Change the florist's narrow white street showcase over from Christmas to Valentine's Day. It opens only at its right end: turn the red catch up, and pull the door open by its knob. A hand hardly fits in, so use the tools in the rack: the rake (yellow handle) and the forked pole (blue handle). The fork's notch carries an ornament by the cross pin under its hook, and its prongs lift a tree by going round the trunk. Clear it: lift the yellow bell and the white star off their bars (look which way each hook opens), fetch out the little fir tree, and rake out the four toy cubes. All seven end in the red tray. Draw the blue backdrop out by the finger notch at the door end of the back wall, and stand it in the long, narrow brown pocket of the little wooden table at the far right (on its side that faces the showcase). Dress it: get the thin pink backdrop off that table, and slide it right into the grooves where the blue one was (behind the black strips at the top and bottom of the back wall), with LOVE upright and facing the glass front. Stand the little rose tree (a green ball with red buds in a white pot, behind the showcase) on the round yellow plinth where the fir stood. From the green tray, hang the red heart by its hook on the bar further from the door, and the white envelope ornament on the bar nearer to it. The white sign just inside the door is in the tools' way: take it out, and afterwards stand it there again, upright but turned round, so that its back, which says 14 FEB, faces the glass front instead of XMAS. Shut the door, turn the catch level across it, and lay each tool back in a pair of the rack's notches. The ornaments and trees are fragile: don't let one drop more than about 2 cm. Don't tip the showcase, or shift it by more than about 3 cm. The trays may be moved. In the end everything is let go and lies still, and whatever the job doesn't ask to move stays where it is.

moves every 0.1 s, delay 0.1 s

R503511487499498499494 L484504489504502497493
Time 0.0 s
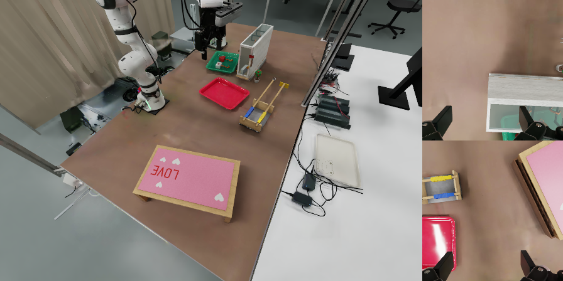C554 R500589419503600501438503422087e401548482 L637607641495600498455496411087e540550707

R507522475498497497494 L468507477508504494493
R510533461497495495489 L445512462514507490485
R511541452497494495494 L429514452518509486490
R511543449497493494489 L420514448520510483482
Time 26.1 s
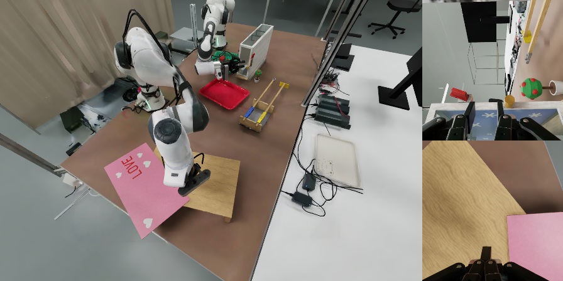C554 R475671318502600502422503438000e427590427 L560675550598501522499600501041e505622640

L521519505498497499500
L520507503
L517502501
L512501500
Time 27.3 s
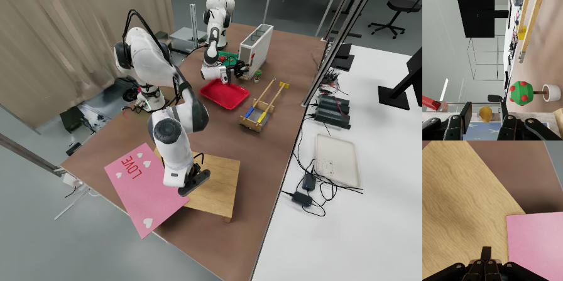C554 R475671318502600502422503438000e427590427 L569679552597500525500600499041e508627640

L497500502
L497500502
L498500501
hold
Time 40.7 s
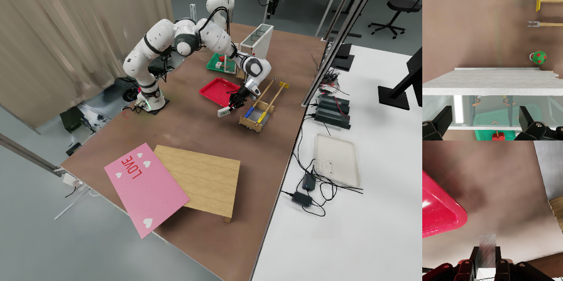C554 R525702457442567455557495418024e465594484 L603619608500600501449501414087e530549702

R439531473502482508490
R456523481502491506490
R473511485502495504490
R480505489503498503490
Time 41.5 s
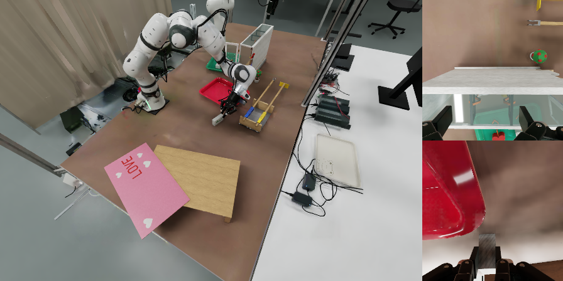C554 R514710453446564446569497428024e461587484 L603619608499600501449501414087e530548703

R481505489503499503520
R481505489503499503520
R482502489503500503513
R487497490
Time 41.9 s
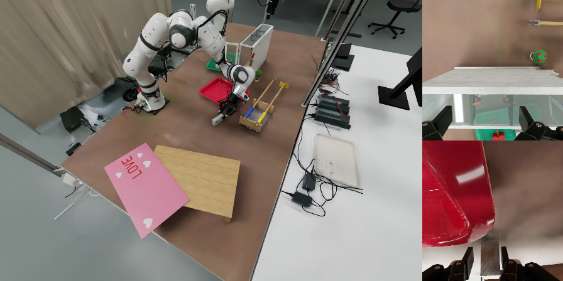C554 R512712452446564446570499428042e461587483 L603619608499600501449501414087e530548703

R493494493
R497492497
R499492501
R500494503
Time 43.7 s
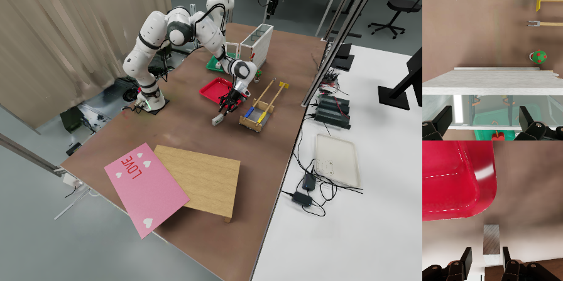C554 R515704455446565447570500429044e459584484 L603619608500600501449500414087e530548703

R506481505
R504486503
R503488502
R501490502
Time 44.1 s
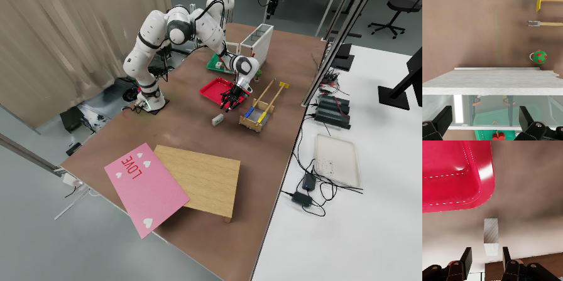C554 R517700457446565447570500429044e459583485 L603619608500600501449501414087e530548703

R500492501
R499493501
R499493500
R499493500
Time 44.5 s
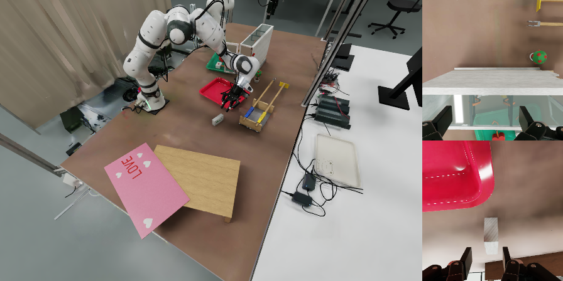C554 R517699458446565447570500428044e459583485 L603619608500600501449501414087e530548703

R500495500
R500497500
hold
hold
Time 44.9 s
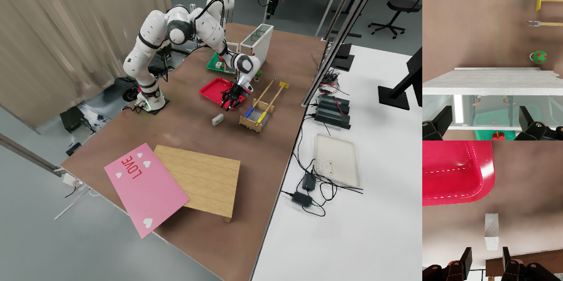C554 R517697458445564447570501428044e459583486 L603619608500600501449501414087e530548703

hold
hold
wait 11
R510500509506499494500
R518500518513499488500
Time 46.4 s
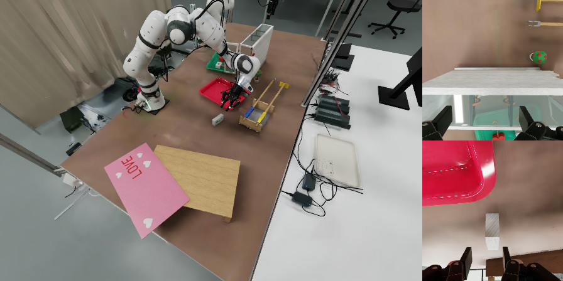C554 R518698458445565448570501428044e459582485 L603619608500600501449501414087e530548703

R531500531524498479500
R538495538531497472500
R540491541535497468500
R537488542536496466500
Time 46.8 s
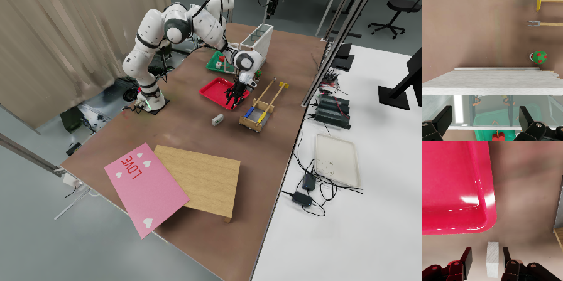C554 R529701469460584465571505430044e456579482 L603619608500600501449501414087e530548703

R534490543535496466500
R532494544533496466500
R525497538527497470500
R520499532522498474500
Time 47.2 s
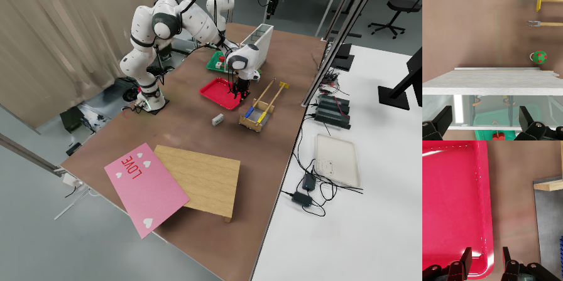C554 R545699484492600500575506434044e447571475 L603619608500600501449501414087e530548703

R512499524515498480500
R509498519511499484500
R505498514508499488500
R504499511506499490500
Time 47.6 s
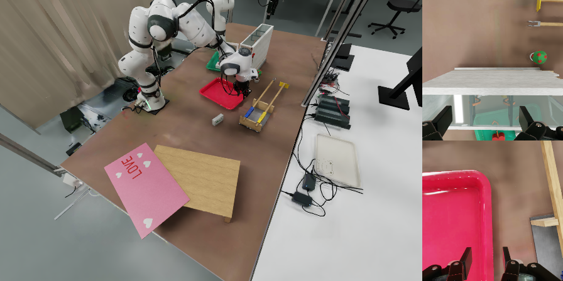C554 R551699492511598518576503436044e445570470 L603619608500600501449501414087e530548703

R502500507505499492500
R501501505504499494500
R499501502502499495500
R498500501501500496500
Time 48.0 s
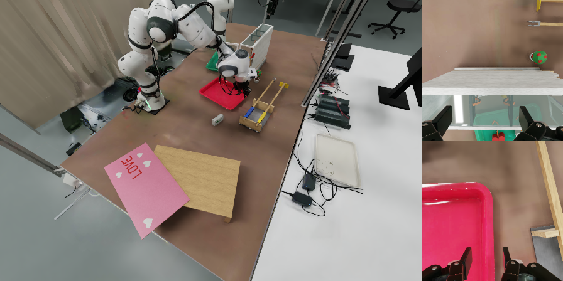C554 R553699494517596523577502436044e444571468 L603619608500600501449501414087e530548703

R497500500501500497500
R496499500
R496499499
R496500499
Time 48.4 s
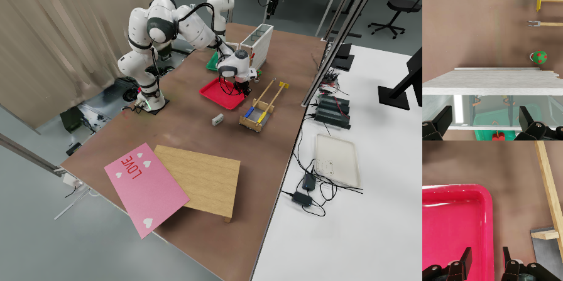C554 R553699495518595524577502436044e444571467 L603619608500600501449501414087e530548703

R496500499
R496499499
R497498500
R498498500
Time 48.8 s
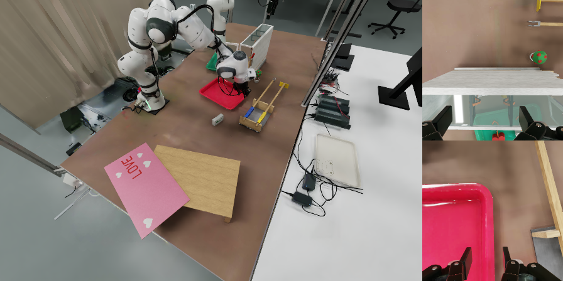C554 R552700495519595525577501436044e444571466 L603619608500600501449501414087e530548703

R499497499
R499497499
R499497499
R499498499
R498499499
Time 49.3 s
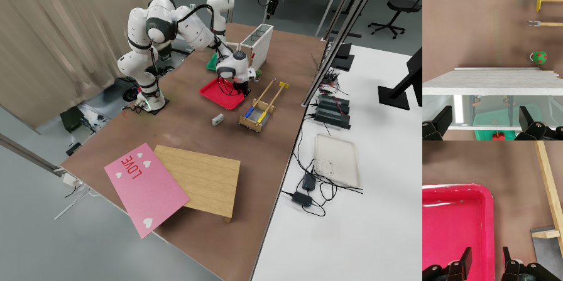C554 R552699495520595524577500436044e444570467 L603619608500600501449501414087e530548703

hold
hold
hold
hold
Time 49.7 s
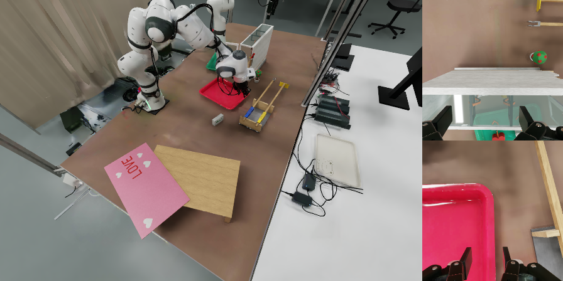C554 R552699495520595524577500436044e443570467 L603619608500600501449501414087e530548703

hold
R500513498
R500526498
R501538497
R504546498500499499500
R507538500
R509527502
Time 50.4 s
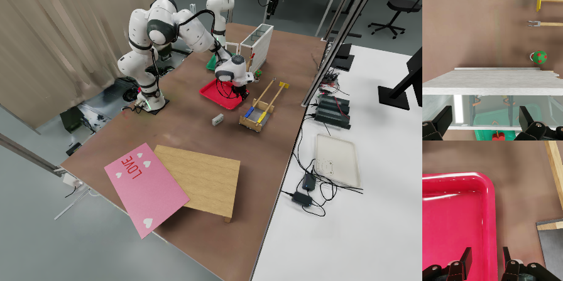C554 R550706493518595525577502436044e445572466 L603619608500600501449501414087e530548703

R510516502
R512508502
R512506501498498499460
R511506501498498499460
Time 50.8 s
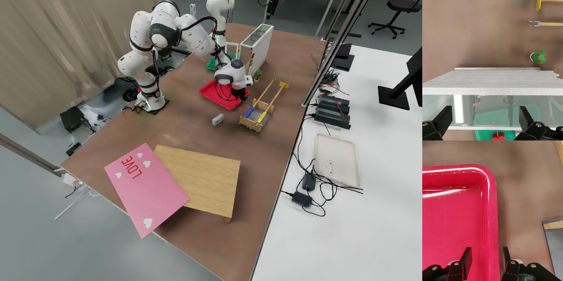C554 R549710493519595525577502436043e447575465 L603619608500600501449501414087e530548703

R509507501499499499460
R506507501500500500468
R504505500500501500478
R501501499500501500483
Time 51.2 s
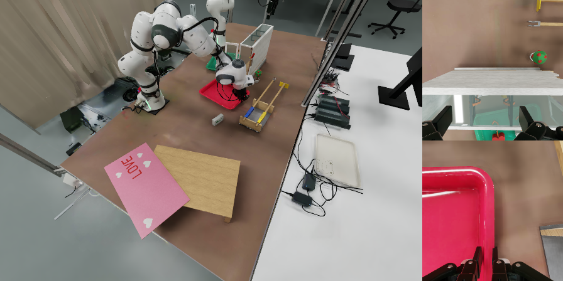C554 R552710494519595524578500438017e449576465 L603619608500600501449501414087e530548703

R501501499500501500483
R500501499500501500483
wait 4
R500495500
R500488500
R501487512500500500490
R502487525500499500490
R501488537500497501490
R500489545500497501490
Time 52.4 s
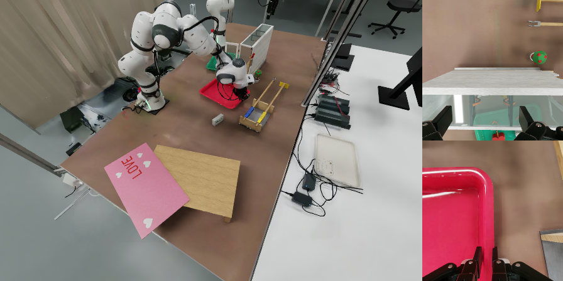C554 R553710498519595524579499439016e449576467 L603619608500600501449501414087e530548703

R499491547500497501490
R499492545500497501490
R499493543500497501490
R500494541500497501490
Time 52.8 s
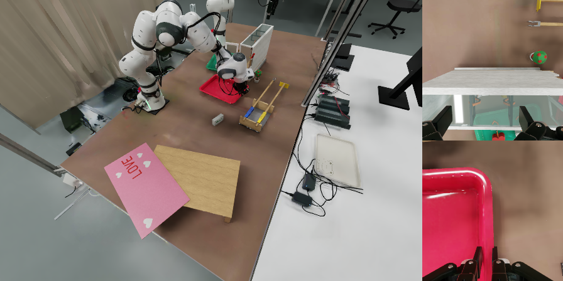C554 R553709510518595525582499442016e451576472 L603619608500600501449501414087e530548703

R501496537
R503498534500498501490
R505501528
R507503522
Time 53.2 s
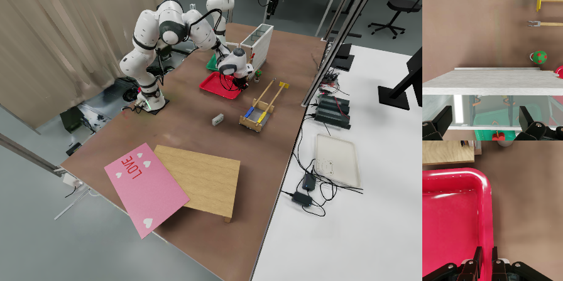C554 R554708522518595526584499445016e453576476 L603619608500600501449501414087e530548703

R509505518
R510505517
R508503512
R505501507
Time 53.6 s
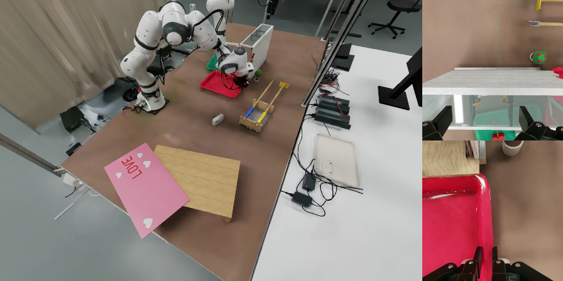C554 R556710528518595526584499446016e455579479 L603619608500600501449501414087e530548703

R502501503
R501502500
R500501499500502502528
R500501499500502502528
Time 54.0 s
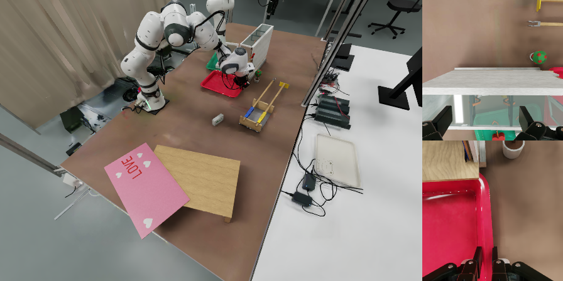C554 R557710529518595526584499446016e456580479 L603619608500600501449501414087e530548703

R500501499500502502527
R499500500500501502519
R499498501500501502510
R498497501
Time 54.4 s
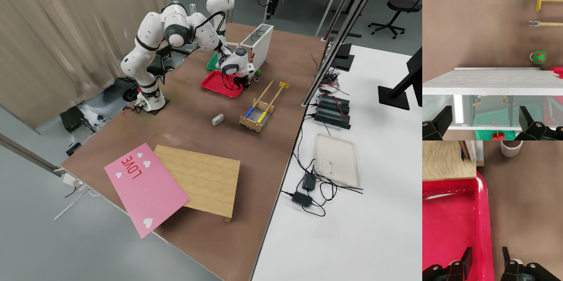C554 R557711529518595526584499445043e457581479 L603619608500600501449501414087e530548703

R498497501
R497498500
R497498500
R498498500
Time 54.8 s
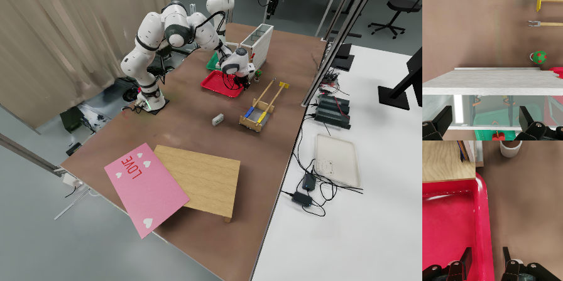C554 R557711529517595526583500445044e457581480 L603619608500600501449501414087e530548703

R498498500
R498498500
R499498500
R497481497
R495465494
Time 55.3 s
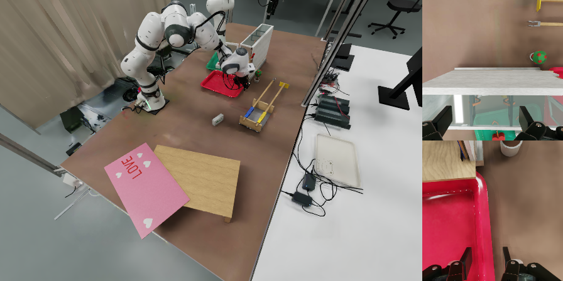C554 R557711529516595526583501445044e456580479 L603619608500600501449501414087e530548703

R494448483502500498500
R492437472504500497500
R491443451509500494500
R490454434513498492500
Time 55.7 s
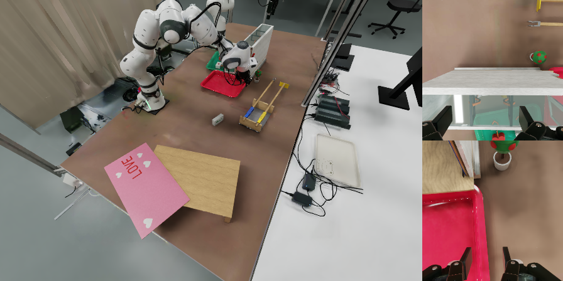C554 R559695524520594529583500444044e450574474 L603619608500600501449501414087e530548703

R491471420516498489500
R494483415518497487500
R497494416519497486500
R502500421521498484500
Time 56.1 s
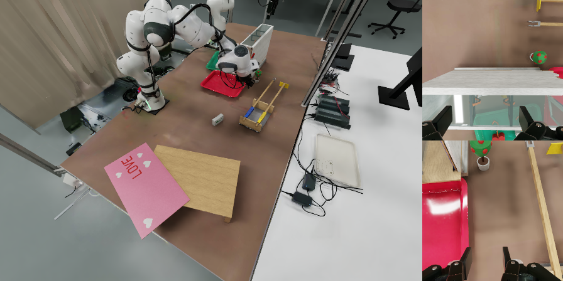C554 R558686497527586542583501444044e439573456 L603619608500600501449501414087e530548703

R506508426522498484500
R510513428523498483500
R513514437521498483505
R517512445520499484505
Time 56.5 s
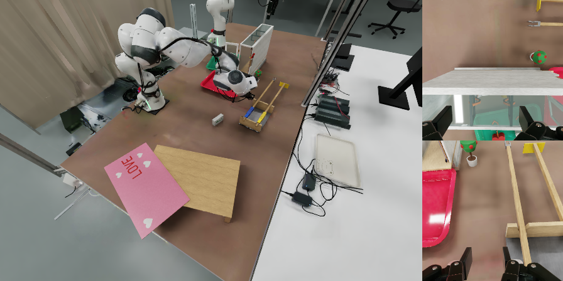C554 R556690475534577555584502445044e432581438 L603619608500600501449501414087e530548703

R518507460517499486500
R518503470514499488500
R517499480510499489500
R515496485508500490500
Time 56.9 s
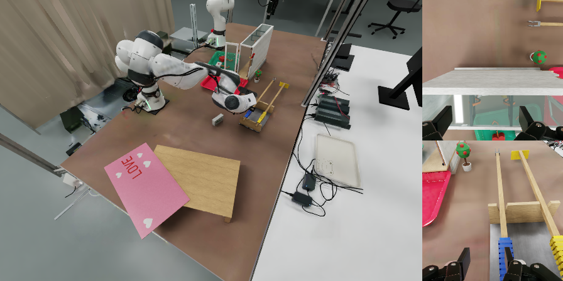C554 R558695462539565565584503446049e428595425 L603619608500600501449501414087e530548703

R512495489506500492500
R510494491505500493500
R508494493504500494500
R507494495503500494500
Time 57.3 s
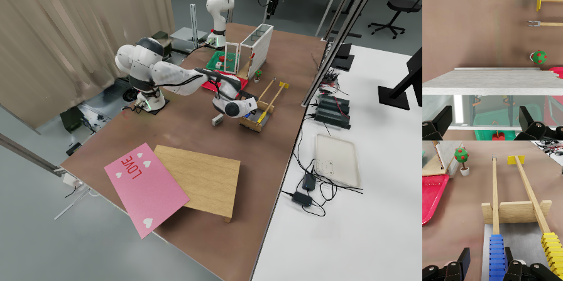C554 R560696459541561568584503446049e428600423 L603619608500600501449501414087e530548703

R506494496502500494500
R506494497502500494500
R505494497502500494500
R505494497502500495500
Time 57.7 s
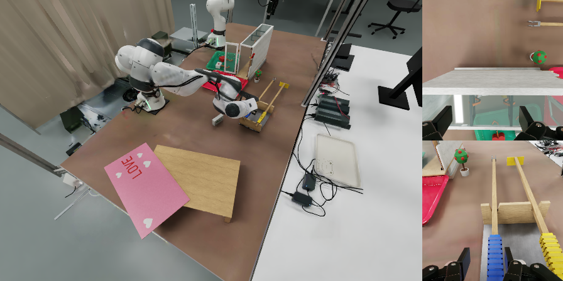C554 R560695459541560568584502447049e428600423 L603619608500600501449501414087e530548703

R504495496502501495500
R503497497501501497500
R502499499
hold
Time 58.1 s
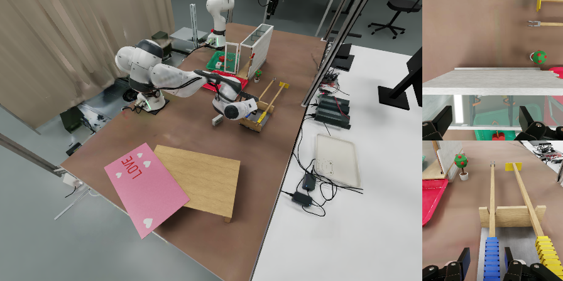C554 R561694458544558569584500446049e427601422 L603619608500600501449501414087e530548703

R502500501
hold
hold
hold
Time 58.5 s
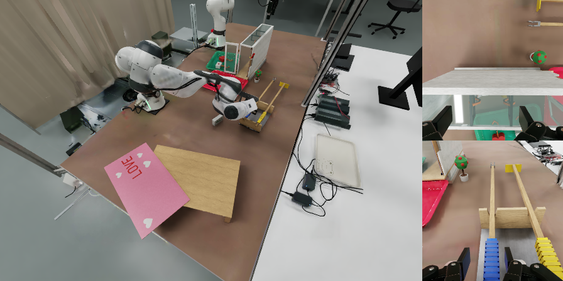C554 R561694458544557569584500446049e427601422 L603619608500600501449501414087e530548703

hold
hold
hold
R500502501
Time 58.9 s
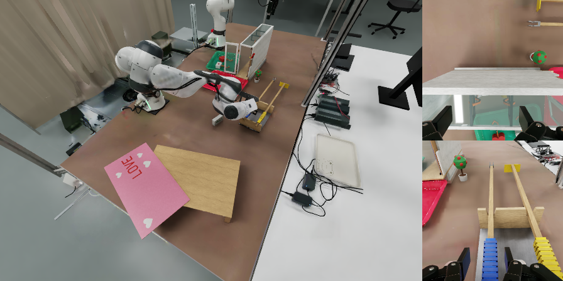C554 R562694457545557569584500446049e427601422 L603619608500600501449501414087e530548703

R499502501
R499502501
R499502500
R498502499
R498502499
R498502499
R498501499
